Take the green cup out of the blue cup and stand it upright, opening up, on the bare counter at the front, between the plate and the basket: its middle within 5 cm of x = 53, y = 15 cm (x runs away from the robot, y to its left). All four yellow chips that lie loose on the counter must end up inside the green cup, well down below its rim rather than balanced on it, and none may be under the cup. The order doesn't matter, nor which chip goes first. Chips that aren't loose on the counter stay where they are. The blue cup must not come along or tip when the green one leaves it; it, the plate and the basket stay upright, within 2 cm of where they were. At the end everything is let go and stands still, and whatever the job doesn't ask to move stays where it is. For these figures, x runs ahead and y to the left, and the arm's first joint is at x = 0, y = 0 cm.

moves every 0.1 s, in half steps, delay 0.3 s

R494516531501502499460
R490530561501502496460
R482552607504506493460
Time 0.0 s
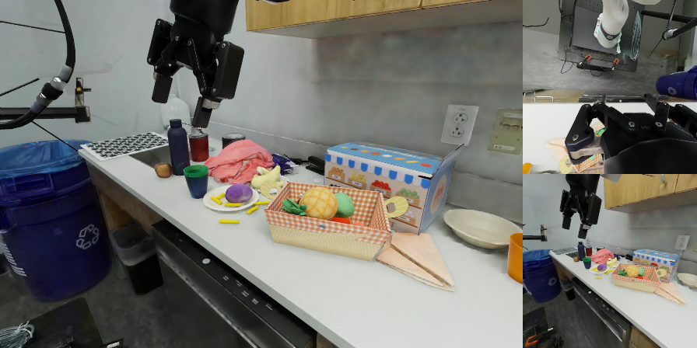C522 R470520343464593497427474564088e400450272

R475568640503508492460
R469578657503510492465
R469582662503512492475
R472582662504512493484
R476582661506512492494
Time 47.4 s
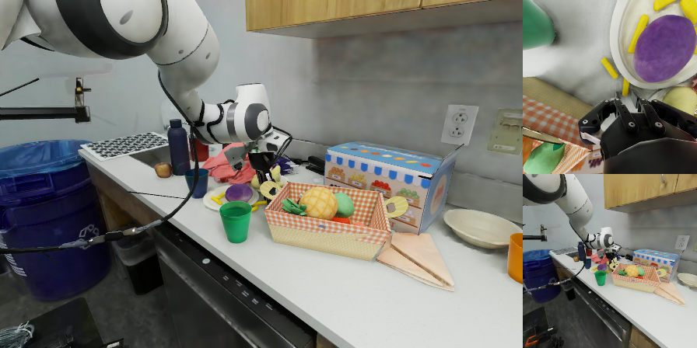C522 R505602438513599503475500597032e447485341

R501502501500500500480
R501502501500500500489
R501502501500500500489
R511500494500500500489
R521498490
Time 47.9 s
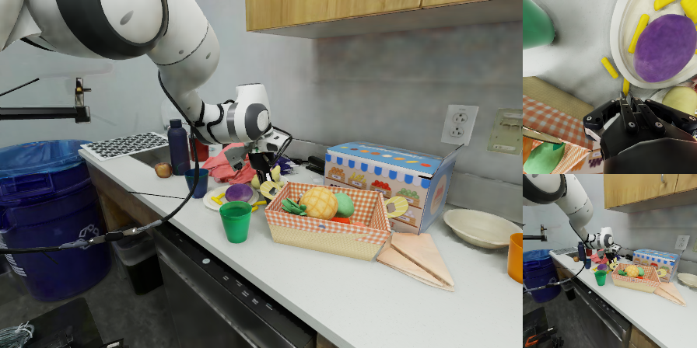C522 R505602438513599503475500597011e448485341

R530498485
R534498480
R523472492
R508448503
R493420513499496499490
R482400513497498497490
R465374493497508486490
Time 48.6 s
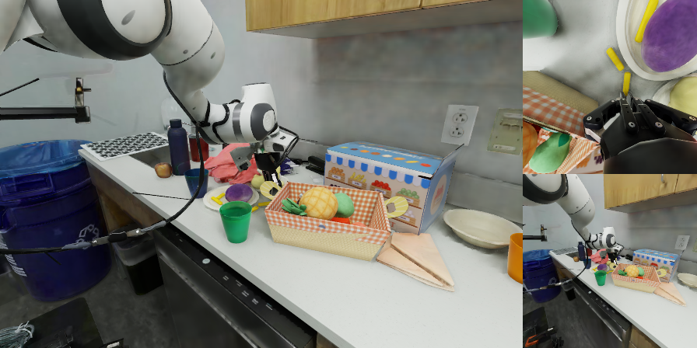C522 R510601437514599504478500597011e448485340

R454358470495522475490
R438366420495532463490
R425380378493538459490
R415410337493540456490
R412432311495542458490
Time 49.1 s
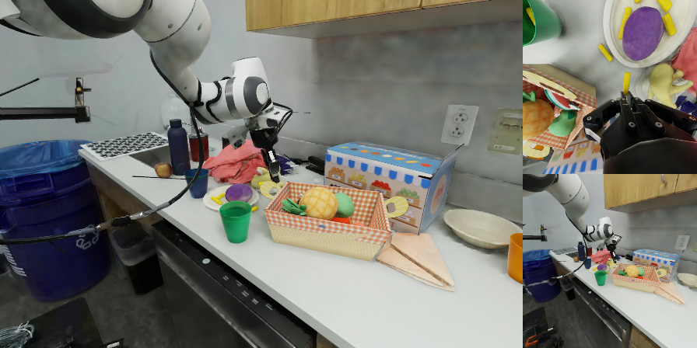C522 R509583441524597504483500599011e443479338

R414456299496542459490
R415472297499542459490
R422488313499536462490
R431500330499532467490
R446512365499526476490
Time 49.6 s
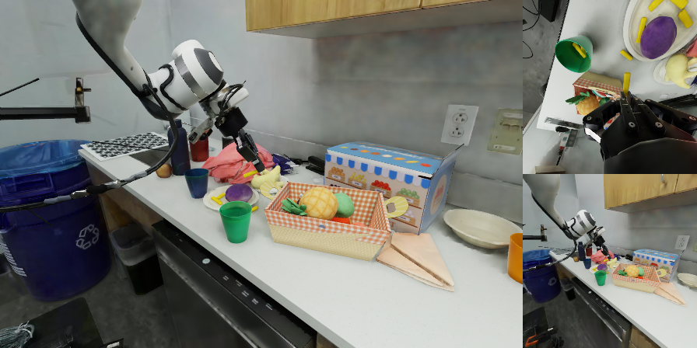C522 R498568420552585492509504599011e426462326

R461520395500520480490
R476514428499512487490
R485506450497506494490
R490496465
R492490472
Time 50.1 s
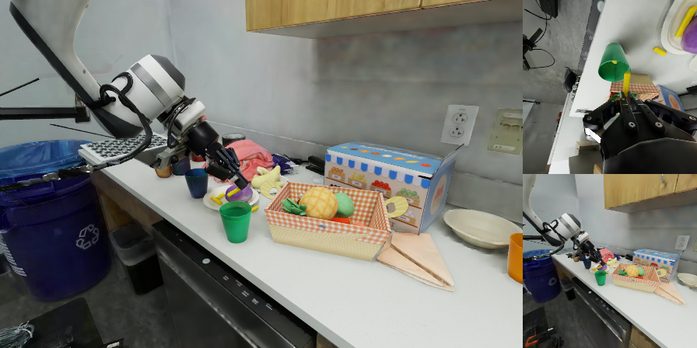C522 R489570398566573481528500596011e419455316

R493490473
R492490474
R490492476
R492494483
R494498489
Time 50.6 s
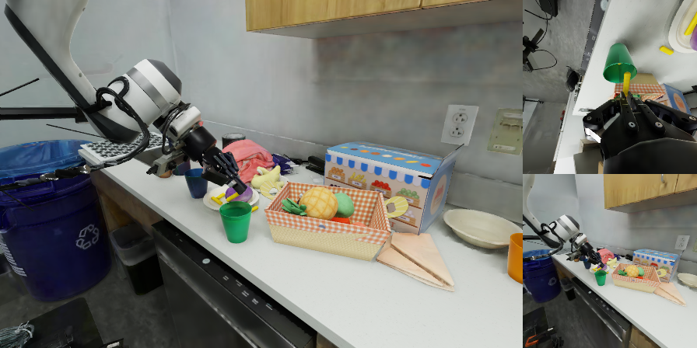C522 R488571395567571480530499596011e419455315

R497500494
hold
R500502503
R501502504
R501502504
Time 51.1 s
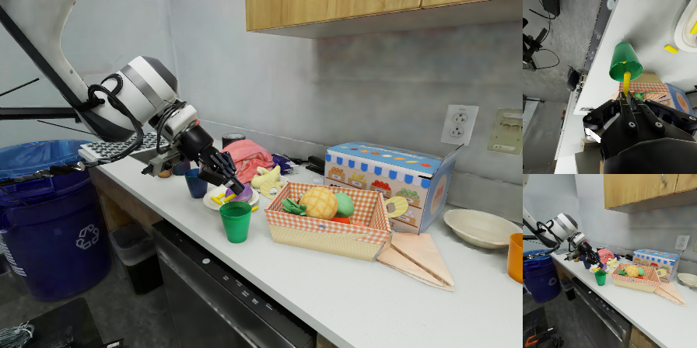C522 R487570392567571479530500595011e418454312

R501502504
R501502504
R501502504
R501502504
R501502504
R500524506
R501544507
R501562507
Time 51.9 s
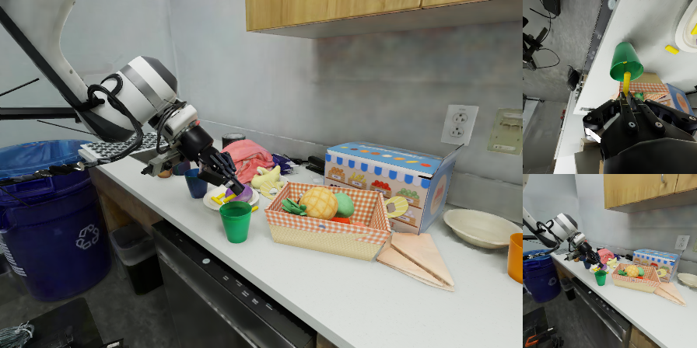C522 R487570392567571479529500596011e418454313

R501572510
R503572511
R506566511506502497490
R507548513507502496490
R508530514507502496490
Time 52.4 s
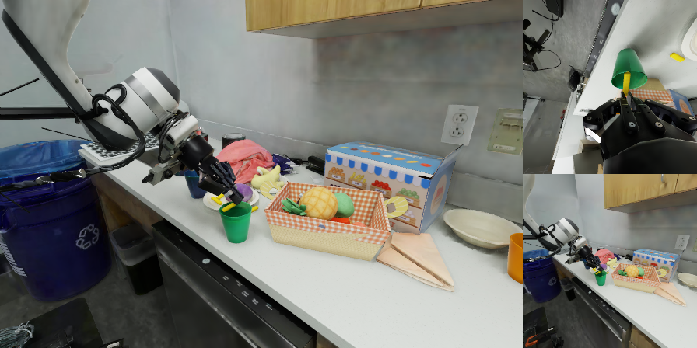C522 R487577391566572478529503596011e419455316

R508516514507502496514
R507506516507500496510
R507504513509500497510
R506504511509500497500
R504476507506502497500
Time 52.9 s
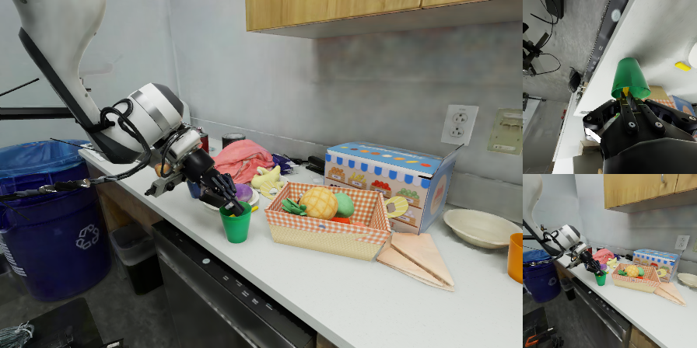C522 R487583391566572477530504595015e420458321

R503448503
R503418525511514511500
R503394542517526526500
R504408583524538541500
R509432620527542550500
